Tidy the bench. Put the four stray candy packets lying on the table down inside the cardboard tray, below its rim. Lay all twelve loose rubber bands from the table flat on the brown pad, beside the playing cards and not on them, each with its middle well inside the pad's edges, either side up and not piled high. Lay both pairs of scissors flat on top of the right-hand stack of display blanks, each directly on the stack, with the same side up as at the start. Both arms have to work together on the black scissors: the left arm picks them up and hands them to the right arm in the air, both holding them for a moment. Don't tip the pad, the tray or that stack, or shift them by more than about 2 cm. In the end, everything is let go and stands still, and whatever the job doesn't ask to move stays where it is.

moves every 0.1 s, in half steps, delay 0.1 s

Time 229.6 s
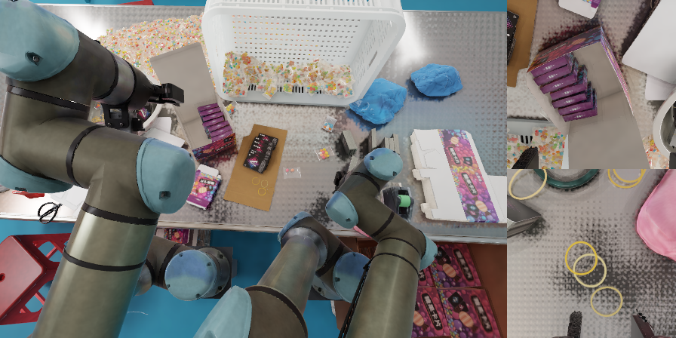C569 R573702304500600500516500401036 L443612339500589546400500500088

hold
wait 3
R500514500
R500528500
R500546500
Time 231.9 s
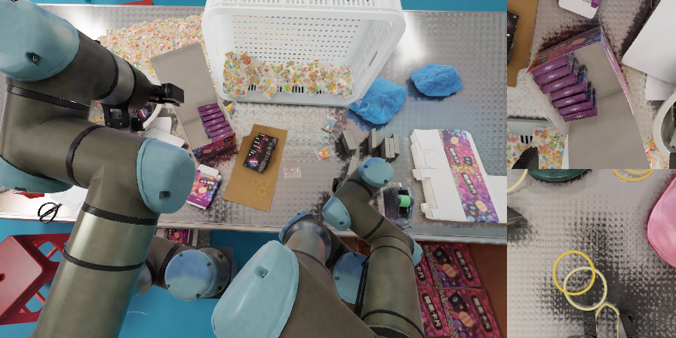C569 R572714304500600500517500401018 L443612339500589546400500500088

R500476500
R500452500
R501434502
R500434500
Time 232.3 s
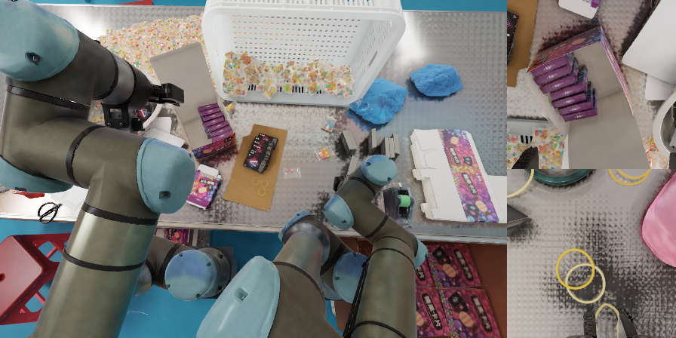C569 R572707304500600500517500401018 L443612339500589546400500500088

R500458500
R502482499
hold
hold
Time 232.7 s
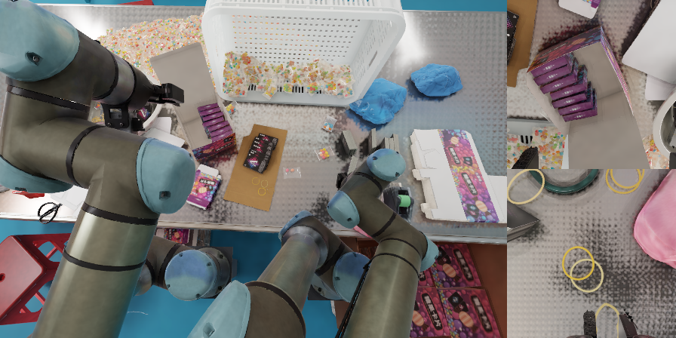C569 R572702304500600500517500401018 L443612339500589546400500500088

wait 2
R484500500
R467500500500496500500
R422500502500490500500
R391500502500484500500
R360500501500482500500
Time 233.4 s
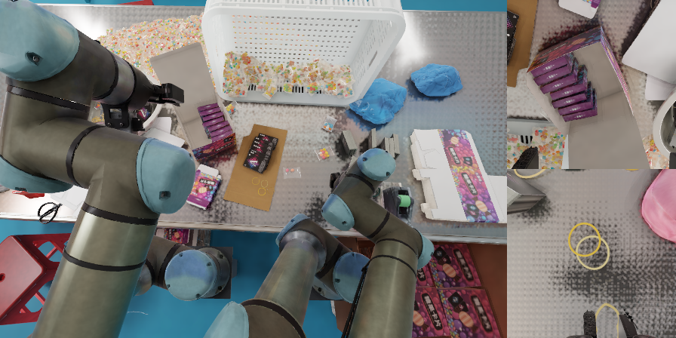C569 R561702304500600500522500403018 L443612339500589546400500500088

R355500500500480500500
R352500503500480500500
R352500503500480500500
R352500503500480500500
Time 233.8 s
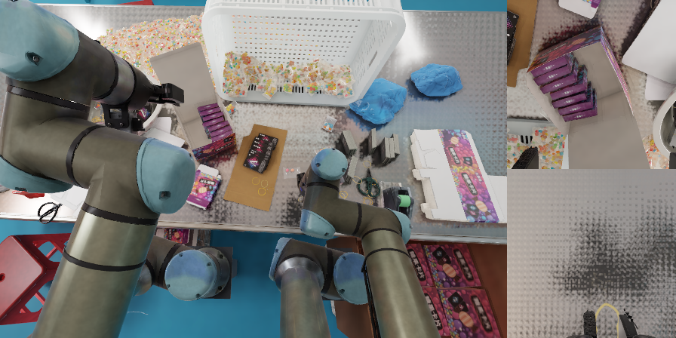C569 R534702304500600500534500406018 L443612339500589546400500500088

R352500501500480500500
R362500503500480500500
R374502502500482500500
R418524503500488500500
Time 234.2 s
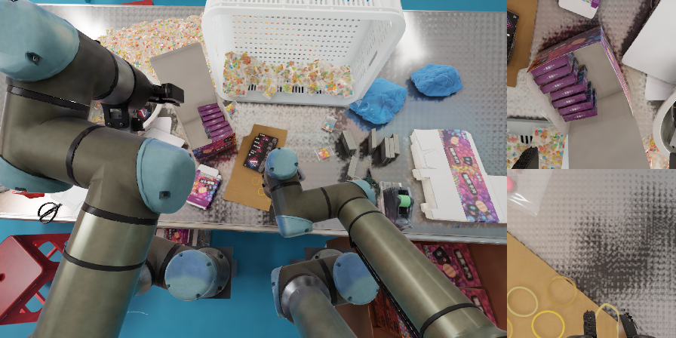C569 R509703304500600500546500411018 L443612339500589546400500500088

R453546502
R486554502
R494546500
R499526498500500500519
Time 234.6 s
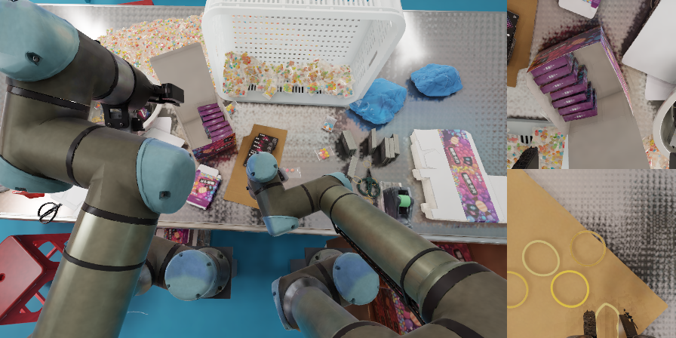C569 R503711305500600500548500412018 L443612339500589546400500500088

R499512498500500500519
R500500500500500500518
R500500500500500500506
hold
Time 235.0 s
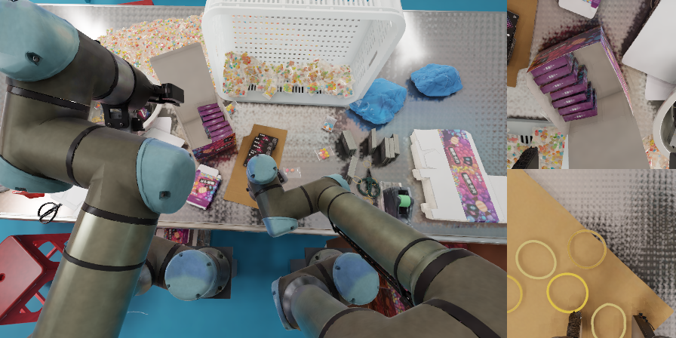C569 R503712305500600500548500412037 L443612339500589546400500500088

hold
hold
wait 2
R500482500
R500464500
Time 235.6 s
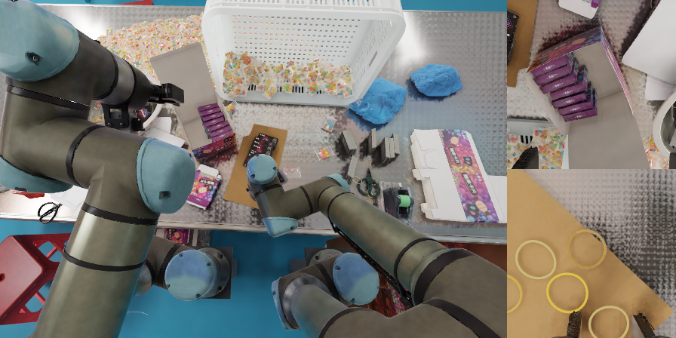C569 R503712304500600499548500412037 L443612339500589546400500500088

R517428508
R535408514
R580424531502498499500
R612456541502494499500
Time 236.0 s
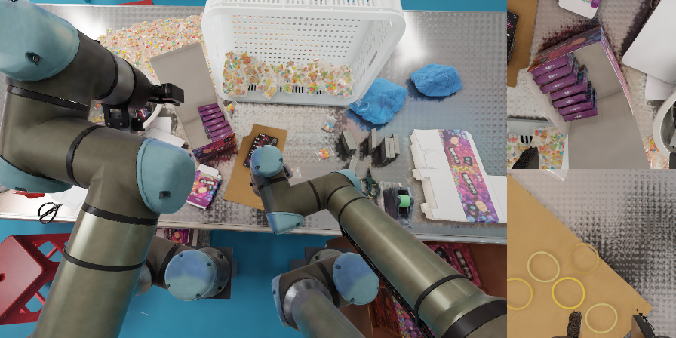C569 R512697308500600500549500413037 L443612339500589546400500500088

R641490550500492500500
R646496551500492500500
R647500551500492500500
R647498551500492500500
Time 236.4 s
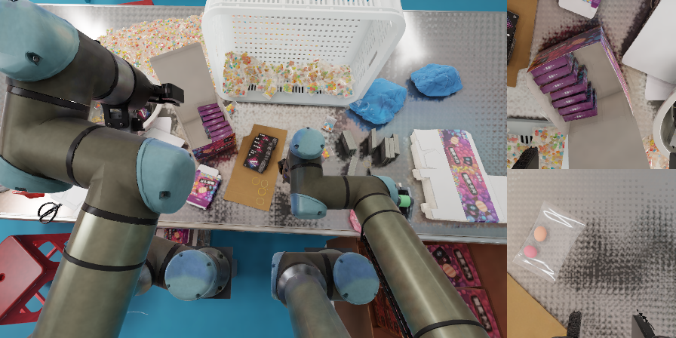C569 R535696316500600500553500415037 L443612339500589546400500500088

R647500551500492500500
R648500552500492500500
R648500552500492500500
R648498552500492500500
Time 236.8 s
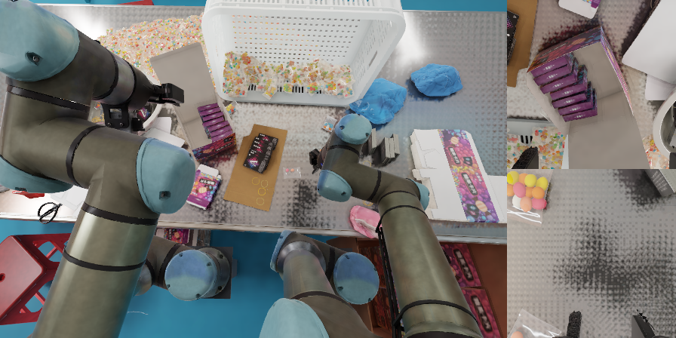C569 R565697326500600500557500418037 L443612339500589546400500500088

R648498552500492500500
R648498552500492500500
R648500552500492500500
R647500551500492500500
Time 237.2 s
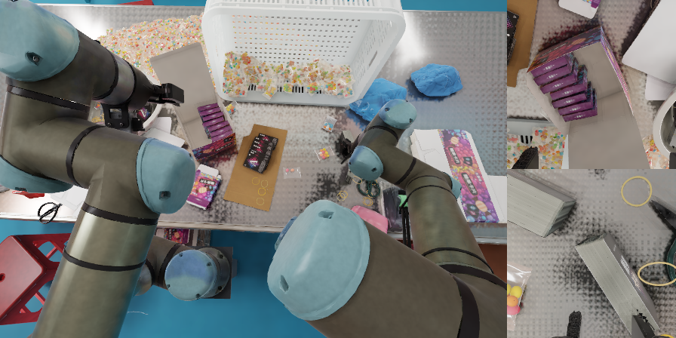C569 R589696335500600499561500421037 L443612339500589546400500500088

R625506544500492500500
R607512536500494500500
R559528522
R532538510
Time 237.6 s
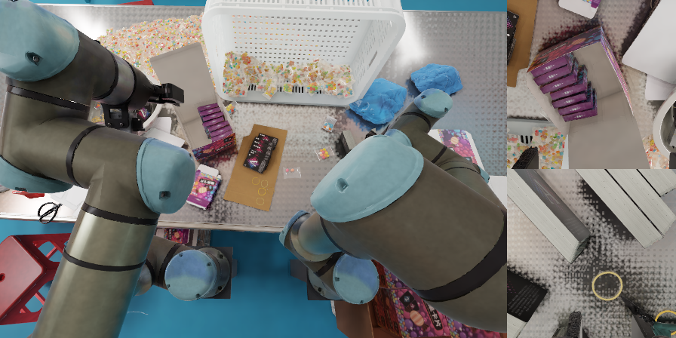C569 R609699341500600500564500423037 L443612339500589546400500500088

R502528501
R502512499
hold
hold
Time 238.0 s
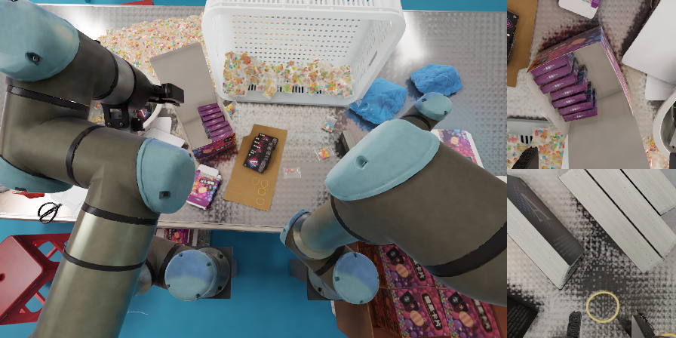C569 R609702342500600499564500423037 L443612339500589546400500500088

R500514500
R500526500
R500546500
R500554500
R500550500
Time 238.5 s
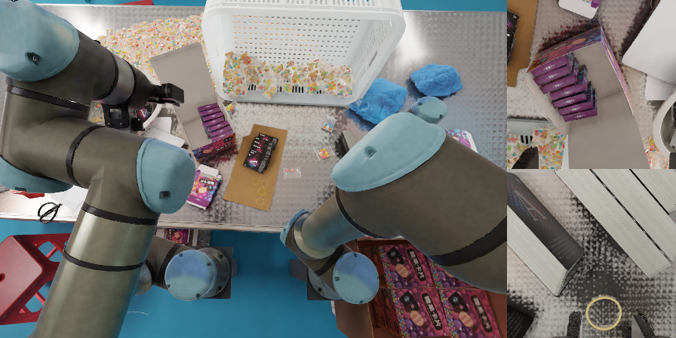C569 R609709342500600500564500423037 L443612339500589546400500500088

R499536498
R499520498
R499514498
R500506500
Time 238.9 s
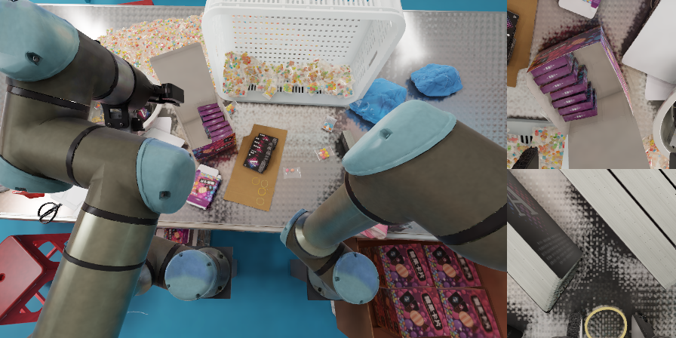C569 R609714342500600500564500423037 L443612339500589546400500500088

hold
hold
hold
R500502500500500500482
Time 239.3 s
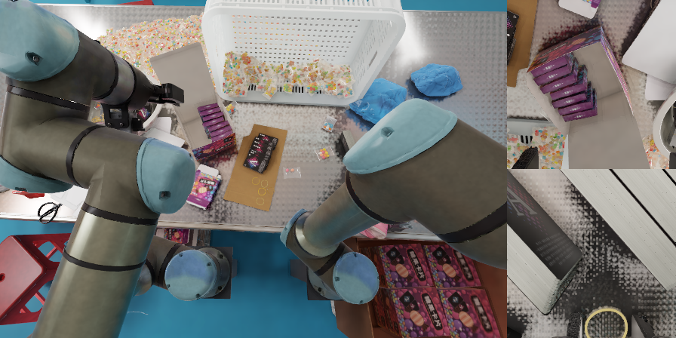C569 R609714342500600500564500423037 L443612339500589546400500500088

R500502500500500500482
R500502500500500500483
hold
hold
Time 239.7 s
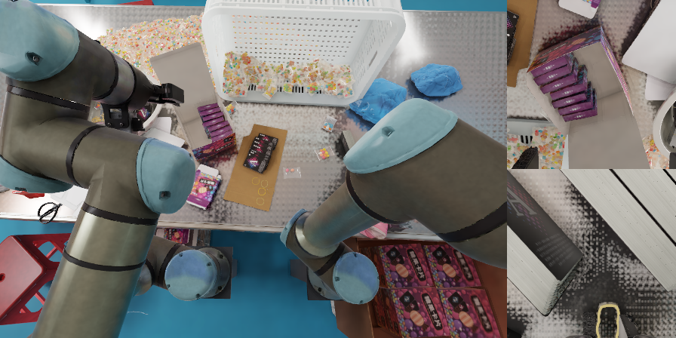C569 R609714342500600500564500423019 L443612339500589546400500500088

hold
hold
R500476500
R500452500
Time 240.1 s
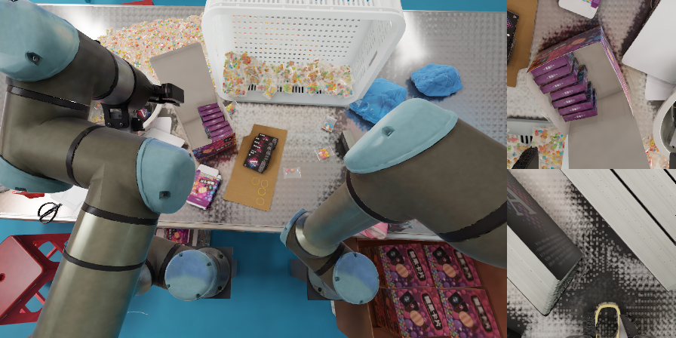C569 R609714341500600499564500423019 L443612339500589546400500500088

R501430502
R501430502
R502454501
R502480501
